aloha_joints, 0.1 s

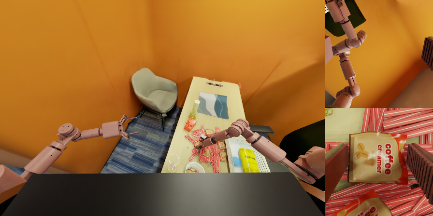R joints -86 63 73 -104 39 75 -10, 399 -277 32, 22 24 -94, 72 -70 -1, 56. L joints -80 -85 94 -106 -101 58 -59, 408 141 284, 22 -98 0, 80 18 57, 81. Torso joints 188. Base. Camera 60 0 795, 69 0 -73, -1 -100 0
[-1.405, -1.488, 1.634, -1.844, -1.765, 1.016, -1.024, 1.00, -1.497, 1.098, 1.276, -1.808, 0.682, 1.302, -0.182, 0.69, 0.188, 0.000, 0.000, 0.000]

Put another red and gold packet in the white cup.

[-1.405, -1.488, 1.634, -1.844, -1.765, 1.016, -1.024, 1.00, -1.491, 1.088, 1.283, -1.836, 0.692, 1.330, -0.167, 0.58, 0.188, 0.000, 0.000, 0.000]
